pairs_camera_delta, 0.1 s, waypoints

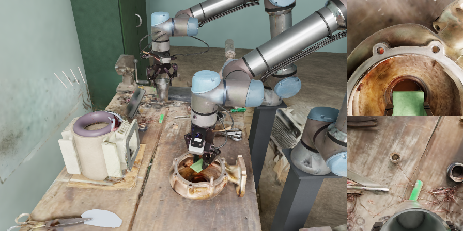R -53 -142 1223, 0 85 53, -97 14 -22, 72. L 90 160 877, 0 84 54, 68 39 -62, 35. Camera 713, 0 -84 -53

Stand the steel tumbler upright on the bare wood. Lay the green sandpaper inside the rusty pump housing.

R: position x=+10 y=+76 z=-82 rotation rx=-0.1 ry=-1.8 rz=-1.3 grip=-40 | L: position x=+2 y=+45 z=+26 rotation rx=-0.2 ry=-0.2 rz=-0.4 grip=-35
